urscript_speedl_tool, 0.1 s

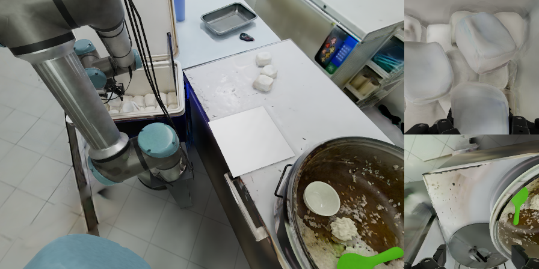R 397 325 -284, 47 88 10, -24 2 97, 88. L -452 808 654, 1 100 0, -99 1 -11, 59. Camera 1009, 0 88 48, 100 0 0

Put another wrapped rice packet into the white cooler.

speedl(in_tool([0.000, 0.000, 0.000, 0.00, 0.00, 0.00]), a=5) # right
rq_move(0) # right
speedl(in_tool([-0.001, -0.003, 0.023, 0.00, 0.00, 0.00]), a=5) # left
rq_move(200) # left
